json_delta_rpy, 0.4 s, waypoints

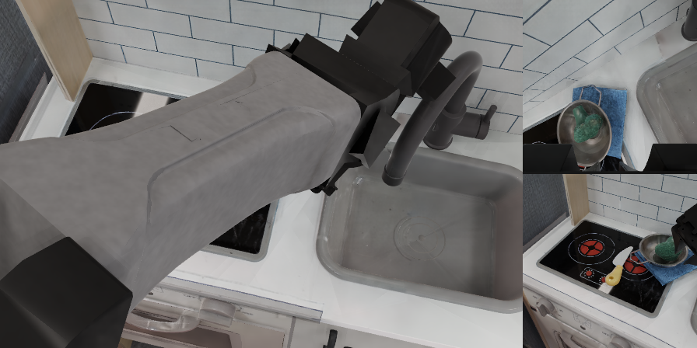R 396 -128 86, 52 14 -84, -40 -83 -38, 21. Camera 103 -165 597, 47 10 -88, 21 -98 0

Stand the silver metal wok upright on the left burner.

{"arm": {"position": {"x": 28.8, "y": 4.7, "z": -46.9}, "rotation": {"roll": -0.7, "pitch": 0.1, "yaw": -0.1}, "grip": 0.30}}
